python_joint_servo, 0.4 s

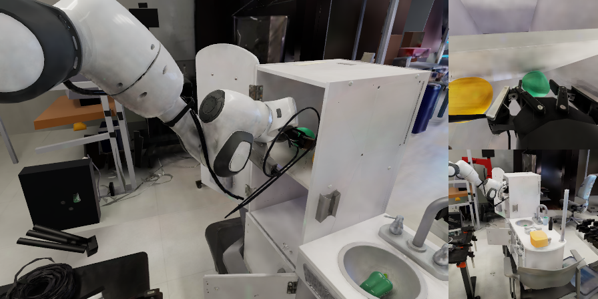R joints 15 39 5 -102 0 204 7, 803 287 452, 85 33 -41, -29 94 16, 73. Camera 404 -304 733, 24 87 -43, 96 -27 0
arm.servo_j([0.265, 0.679, 0.092, -1.777, -0.001, 3.569, 0.126])
arm.gripper.move(0.073)

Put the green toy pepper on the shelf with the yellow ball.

arm.servo_j([0.265, 0.665, 0.089, -1.794, -0.002, 3.569, 0.125])
